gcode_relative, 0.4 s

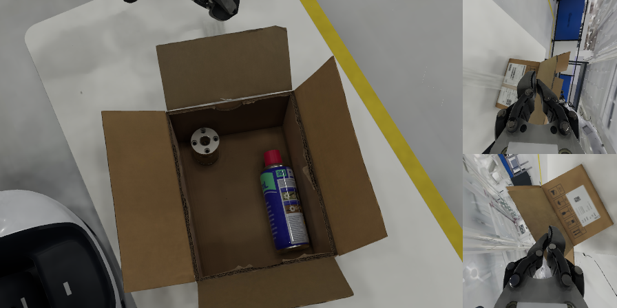R 370 -372 235, 78 53 -35, -46 10 -88, 0. L 583 157 224, 53 -78 -34, 13 -33 94, 0. Camera 336 -331 1052, 14 28 -95, 89 -45 0

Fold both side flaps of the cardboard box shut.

T1 G91 G1 X18.6 Y52.5 Z6.8 A-1.5 B0.6 C0.6 S0.0
T2 G91 G1 X-16.7 Y-54.7 Z8.9 A0.1 B0.0 C0.2 S0.0
